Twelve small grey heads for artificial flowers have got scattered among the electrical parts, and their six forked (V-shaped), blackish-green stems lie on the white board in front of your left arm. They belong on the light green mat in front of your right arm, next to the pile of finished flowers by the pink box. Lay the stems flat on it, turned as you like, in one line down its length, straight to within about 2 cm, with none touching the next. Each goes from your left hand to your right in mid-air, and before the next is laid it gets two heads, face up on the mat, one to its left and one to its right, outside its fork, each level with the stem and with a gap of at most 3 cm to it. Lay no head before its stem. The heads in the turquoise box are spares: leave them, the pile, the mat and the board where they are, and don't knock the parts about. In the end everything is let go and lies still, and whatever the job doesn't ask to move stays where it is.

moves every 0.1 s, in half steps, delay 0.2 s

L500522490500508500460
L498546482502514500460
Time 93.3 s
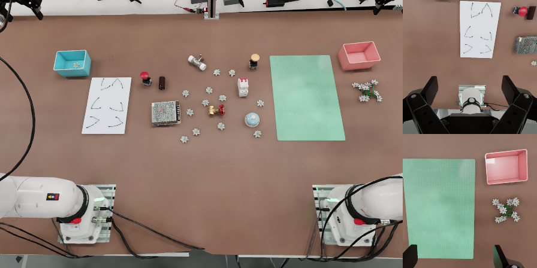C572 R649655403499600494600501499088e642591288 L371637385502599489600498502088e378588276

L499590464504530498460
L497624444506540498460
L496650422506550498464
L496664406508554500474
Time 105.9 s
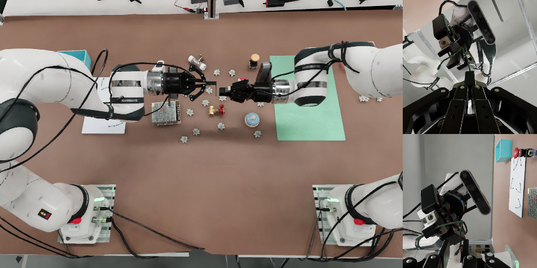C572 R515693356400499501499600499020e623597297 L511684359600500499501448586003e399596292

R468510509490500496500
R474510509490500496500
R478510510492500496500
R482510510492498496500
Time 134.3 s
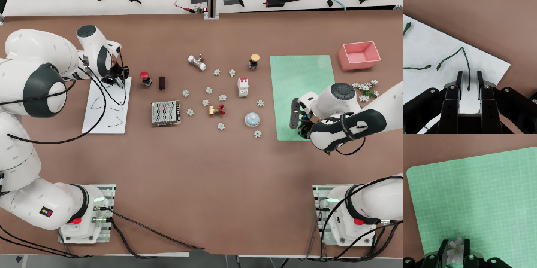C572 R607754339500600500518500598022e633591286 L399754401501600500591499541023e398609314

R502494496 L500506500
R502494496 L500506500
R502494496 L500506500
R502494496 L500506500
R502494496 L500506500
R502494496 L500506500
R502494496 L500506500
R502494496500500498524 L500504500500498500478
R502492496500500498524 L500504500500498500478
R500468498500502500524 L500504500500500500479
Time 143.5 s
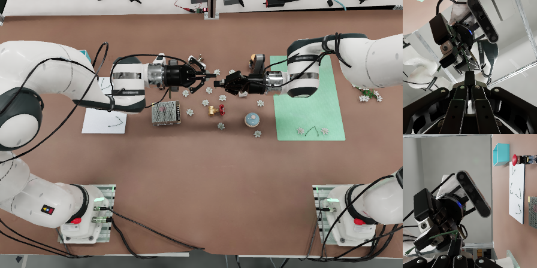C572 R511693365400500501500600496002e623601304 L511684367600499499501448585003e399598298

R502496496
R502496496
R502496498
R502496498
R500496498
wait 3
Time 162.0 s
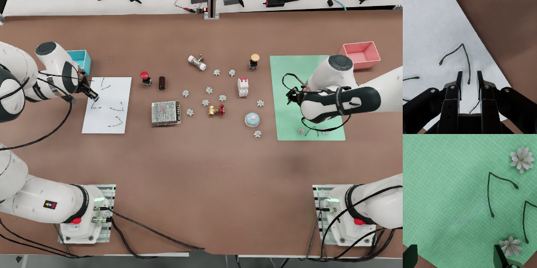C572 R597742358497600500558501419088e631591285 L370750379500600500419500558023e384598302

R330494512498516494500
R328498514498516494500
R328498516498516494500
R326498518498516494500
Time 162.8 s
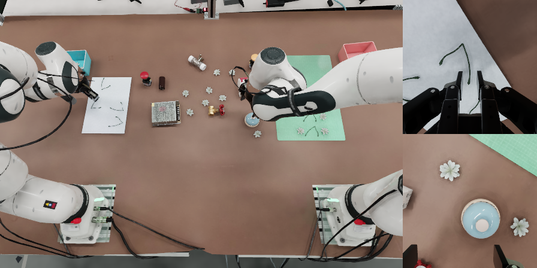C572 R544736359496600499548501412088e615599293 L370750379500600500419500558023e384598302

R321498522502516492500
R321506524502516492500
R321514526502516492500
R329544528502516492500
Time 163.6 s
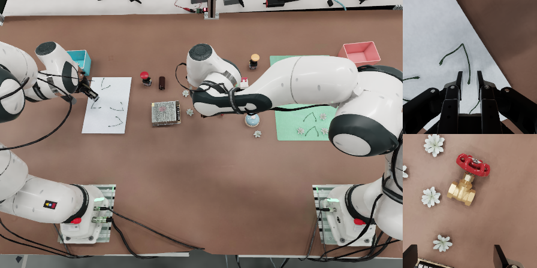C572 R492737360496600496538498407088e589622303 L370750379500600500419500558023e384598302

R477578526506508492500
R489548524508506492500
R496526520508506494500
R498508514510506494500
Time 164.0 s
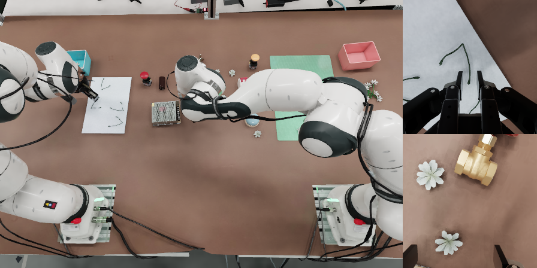C572 R484753361497600495536496407088e581637306 L370750379500600500419500558023e384598302

R498502512508506494500
R500500510508506494500
R500500510508506494500
R502502510508506494500
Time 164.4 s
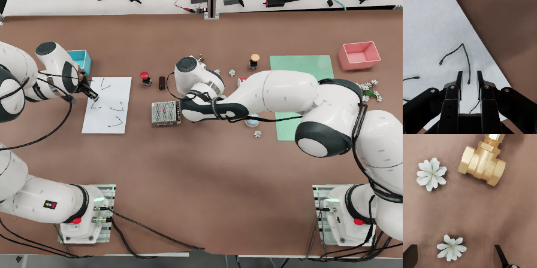C572 R484755362497600495536497407088e580640307 L370750379500600500419500558023e384598302

R502502510508504494500
R500502506508504494500
R500502504504504496500
hold
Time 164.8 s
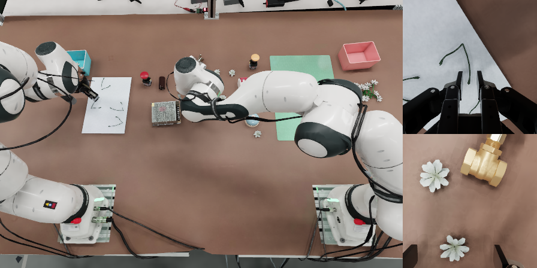C572 R484755363498600497535498406088e580640307 L370750379500600500419500558023e384598302

hold
R504500502
hold
hold
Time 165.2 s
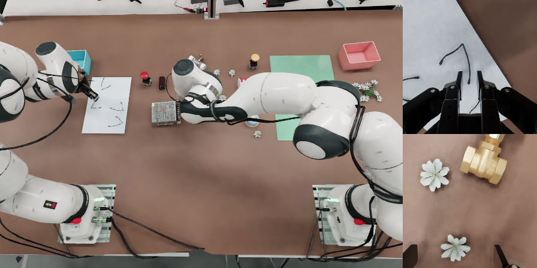C572 R483755363499600499533499406088e579641306 L370750379500600500419500558023e384598302

hold
hold
R502500500500498500460
R504502500500498500460
R502502500500498500460
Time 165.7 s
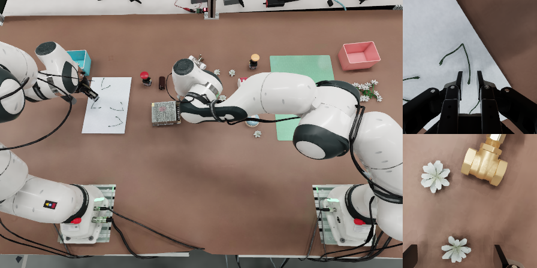C572 R484755364499600499533499406088e579641306 L370750379500600500419500558023e384598302

R502500498500500500460
R500500498500500500460
R500500498500500500460
R500500498500500500463
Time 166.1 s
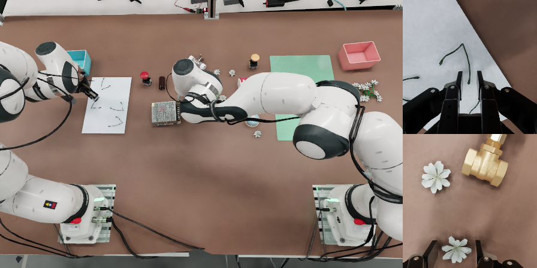C572 R484755364500600499533499406042e579641306 L370750379500600500419500558023e384598302

R500500498500500500476
R502476498500500500476
R504452498500500500476
R520404496
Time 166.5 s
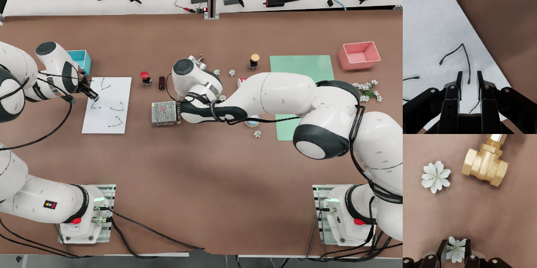C572 R484755364500600499533500406024e579640306 L370750379500600500419500558023e384598302

R540362495498502500490
R586350488498506500490
R632358481498510500490
R679404470496512500490
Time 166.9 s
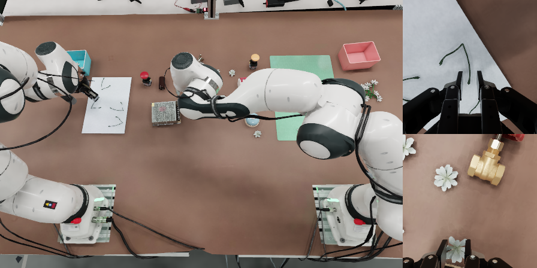C572 R484745365499600500533501406024e581635305 L370750379500600500419500558023e384598302

R709446462494514500490
R719488457494516502490
R719514455496516504490
R715524453496514506490
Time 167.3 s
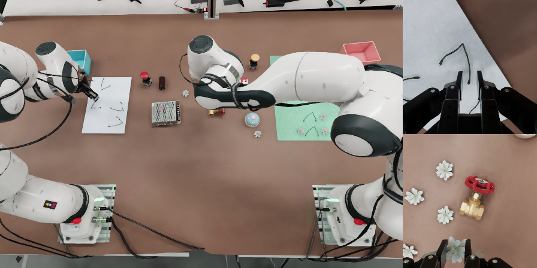C572 R504730367501600501527500404024e593617301 L370750379500600500419500558023e384598302

R709524452498512506490
R707520454498512506490
R703516458498512508490
R701512458498512508490
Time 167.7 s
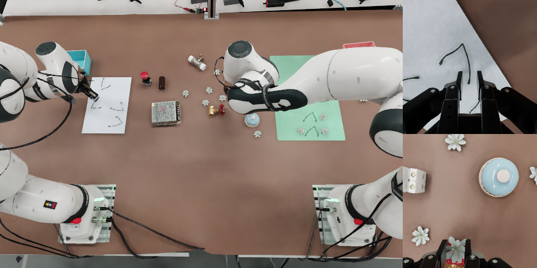C572 R533735365503600500518499402024e606604297 L370750379500600500419500558023e384598302

R699512460500512508490
R697512462500512508490
R693514462500512510490
R691516462502514510490 L500508500
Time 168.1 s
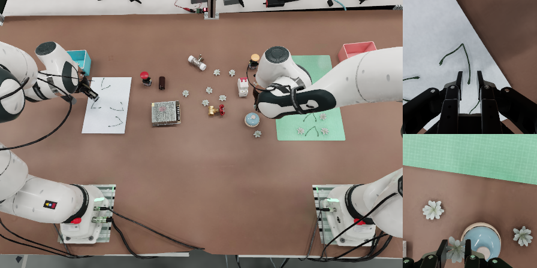C572 R562740362503600499511499401024e617597293 L370750379500600500419500558023e384598302

R689518464502514510490 L500518500
R667522465502512508490 L500520500
R645524467502510508490 L500524500
R603524472504506508490 L498524504
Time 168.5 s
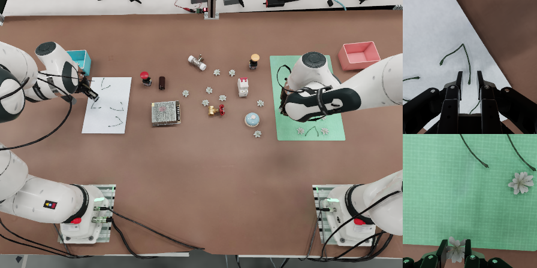C572 R590746360503600498503498400024e625594290 L370750379500600500419500558023e384598302

R573524476504504508490 L496526506
R538522479504502506490 L494526508
R520522484504500506490 L494528510
R510522488 L494528510
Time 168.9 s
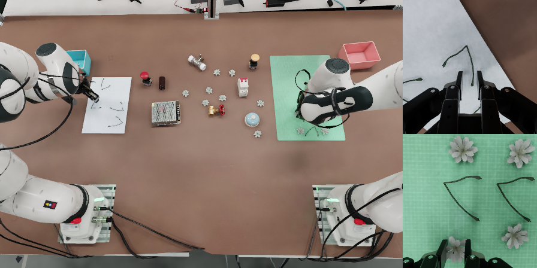C572 R606750358501600498499498400024e629594291 L371751378501600499419501558023e384599303

R508520490 L494528510
R508516490 L494524512
R506510492 L492522512
R506506492 L492520512
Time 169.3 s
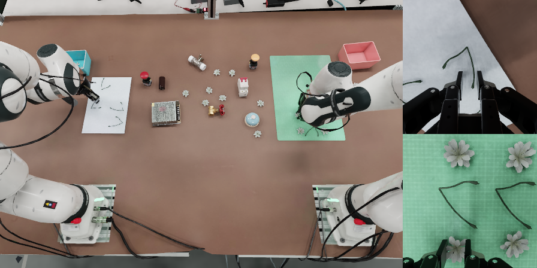C572 R608753357501600498499498400024e628594292 L371752378501600499419501558023e384599303

R504502492 L494520512
R504502492 L494518510
R506502492 L496514510
R506502492 L498508510
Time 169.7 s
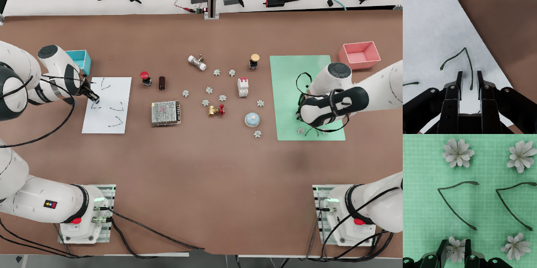C572 R608754357500600499499499400024e628595293 L371753378500600500419501558023e384600304

R504500494 L500506508
R502498498 L500506504
R500496500 L500506502
R498496500 L500506500
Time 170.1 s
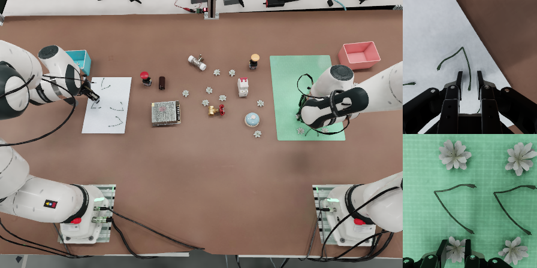C572 R609754356499600499499499400024e628595293 L370754379500600500418500558022e384600305

R498496500 L500506500
R498496500 L500506500
R500496500 L500506500
R500496500 L500506500
R500496500 L500506500
R500496500 L500506500
R500496500 L500506500
R500494500500500500522 L500504500500500502478
R500492500500500500522 L500504500500500502478
R494470502498498502522 L500504500500500502479
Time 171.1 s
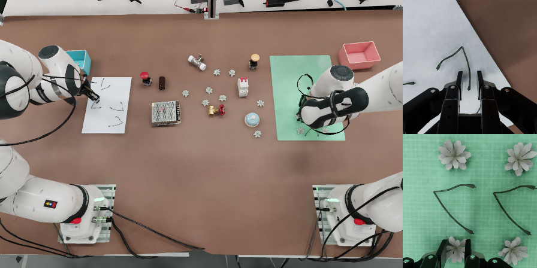C572 R609754356499600500499499400024e628595293 L370754379500600500418500558022e384600305

R490450500498494506515 L502504496498500500493
R462418503494480520500 L500504496
R436394507491468536500 L500504496
R412388512489454548500 L508480494498502498500
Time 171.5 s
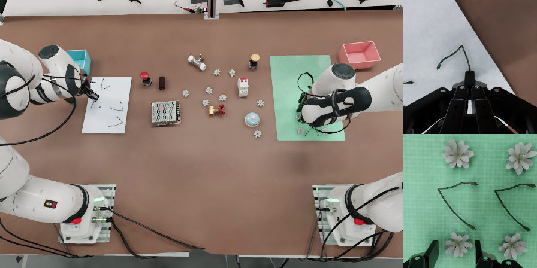C572 R607751357497600499501500400046e630593290 L370754380500600501418499558003e384600306

R400392520489448554500 L518456494498504496498
R393408524489444558500 L558420491494516482498
R391424526489444558500 L598384490491528468498
R389436530495444558500 L640362487491540454498
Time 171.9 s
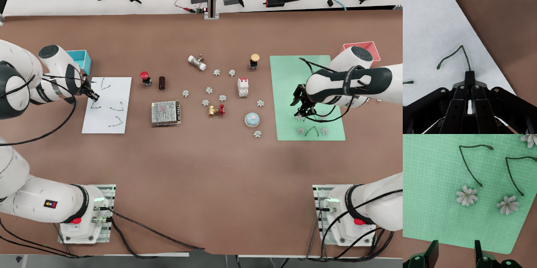C572 R595735357474596492524498403046e635590281 L371753380501600500419501559003e384600305

R389444534501446558500 L660354485491546446498
R389454538511450558500 L668364480489550442498
R389462538519454558500 L669378478489554440498
R393466538529460557500 L668392480489554440498
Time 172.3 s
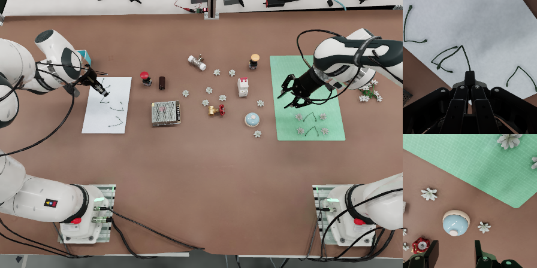C572 R578721359448583481550511414046e635590281 L391739380522597492435521573003e384596298

R395468536535464557500 L666400483491554442498
R399468534543472555500 L666404487499550442498
R403466532547478555500 L666408489507548440498
R411468530551484553500 L666410491521540438498
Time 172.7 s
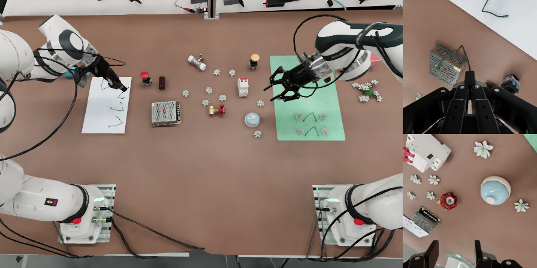C572 R561711363427566482557544431046e633591285 L418724377547585478467541585003e384595297

R415470526551488553500 L664410489531536437498
R418474522553492553500 L656410487543526437498
R420480518553494553500 L648408483551520439498
R414482518553494551500 L638412479557512441498
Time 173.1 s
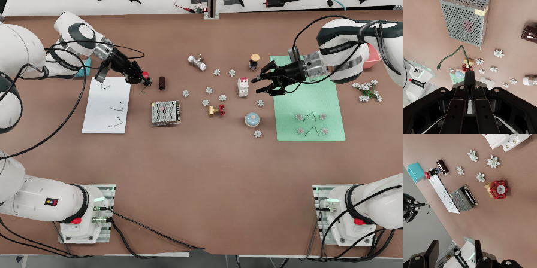C572 R547702367411545493543577453046e632592287 L446713377568569475499535594003e387597299

R408484518553494551500 L629416475561506443498
R394488520549494549500 L625416469563504443498
R379490523545494545500 L623414465563504445498
R387504524531494531500 L627414465563502445498
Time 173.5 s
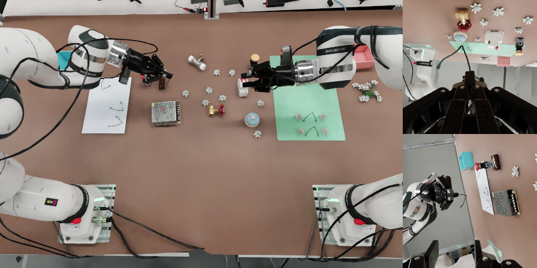C572 R534693368402519501518597482046e629594291 L470703379588546488512505599003e389596298

R402518522518494518500 L631414465563504445498
R432528517506496508500 L639420467559504447498
R458528513 L645428473555506451498
R476528509 L622448481541506465498
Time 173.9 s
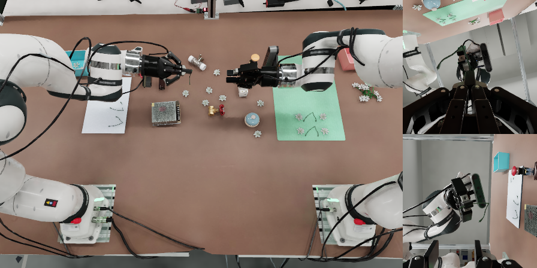C572 R521689370400502502502600501046e624598299 L491692377598520500507469595003e392597298

R486528508 L600462490526506477498
R486528506494498500500 L562472497514504486498
R488530504494496500500 L532474499508504492498
R488528504494496500500 L512474496504504494498
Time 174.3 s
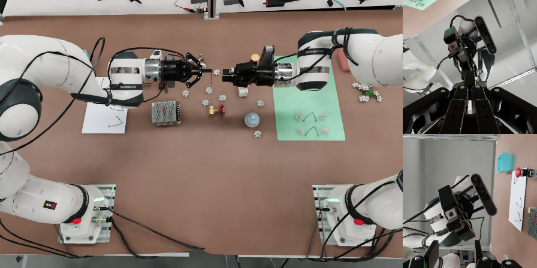C572 R518689371400500502500600503046e623600301 L509687374600503501500450587003e396600302

R488522504 L504474492504504496498
R492514502 L502472488504504496498
R498504502 L502474488
R502496500 L500478490
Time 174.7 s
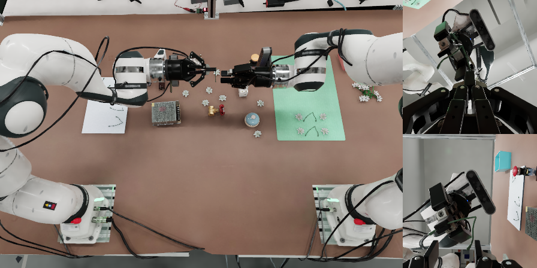C572 R516693371400500501500600501046e622601303 L512687375600500501499449586003e398602304

R506492498 L498482490
R506492496 L498488492
R504494492 L498492490
R504494492 L498498490
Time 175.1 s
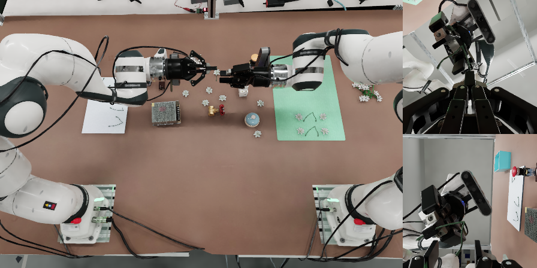C572 R516694372400500500500600501046e621602305 L512685375600498500499448585003e397602304

R504494492 L496502492
R504494492 L494506494
R504494494 L494506496
R504496494 L496504496
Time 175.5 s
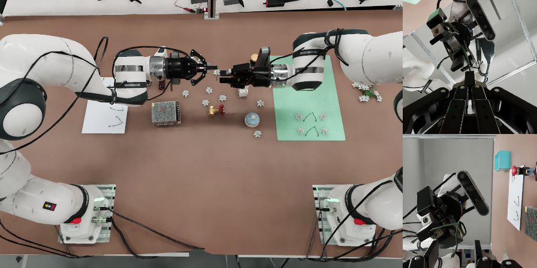C572 R516693372400500500500600500046e621602304 L512683374600499499500447585003e398601303

R504498494
R504502496
R504504496
R504504496
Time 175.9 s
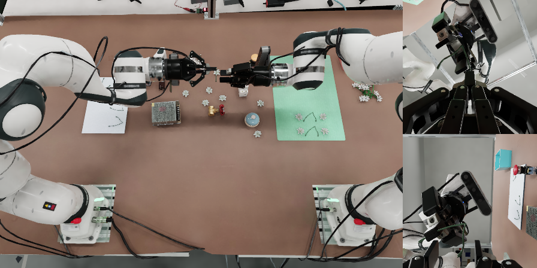C572 R516692372400500499500600500046e621602304 L512684374600499500500447585003e397601303

R502504498
hold
hold
hold
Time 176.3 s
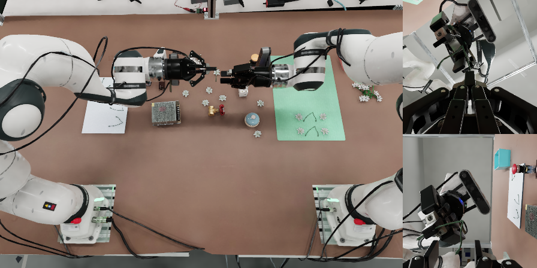C572 R516693371400500499500600500046e621602304 L512684374600499500500447585003e397601302

hold
R492504504498502500474
R486506506494502500474
R482508506492502500474
R476506505494502500489
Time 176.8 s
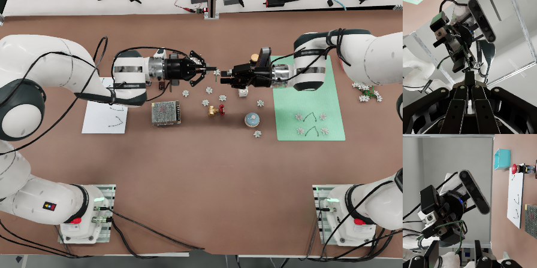C572 R517693371400501500501600499038e621602303 L512684374600499500500447585003e397601302

R472504507
R468502511
R466500513
R468500517
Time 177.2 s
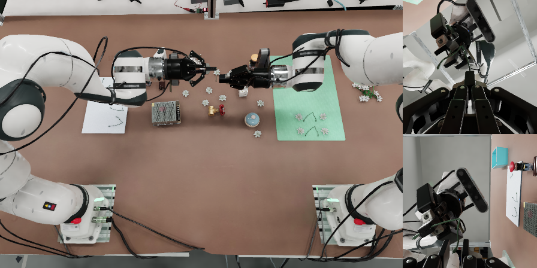C572 R515694370400502499502600498020e621602303 L512684374600499500500447585003e397601302

R474502517496504504500
R478502520496504504500
R482504520496504504500
R482504520496504504500
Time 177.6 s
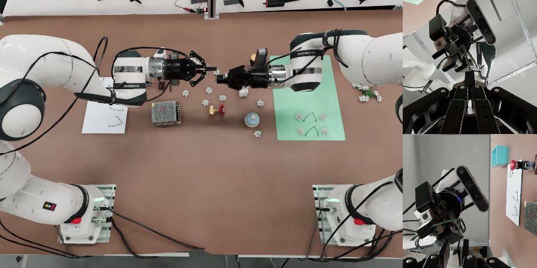C572 R514693369400502498502600498020e620602303 L512684373600499499500447585003e397601302

R482504520496504504500
R484506518
R486510514
R492510510
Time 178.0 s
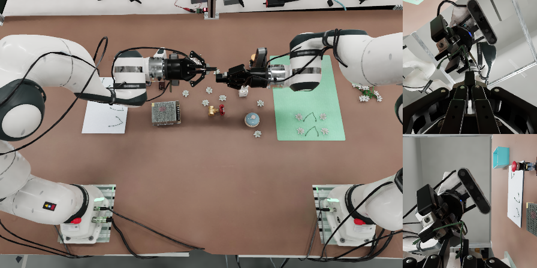C572 R513693370400501500501600497020e620602303 L512684373600499499500447585003e397601302

R496508506
hold
R502496500
R504492498
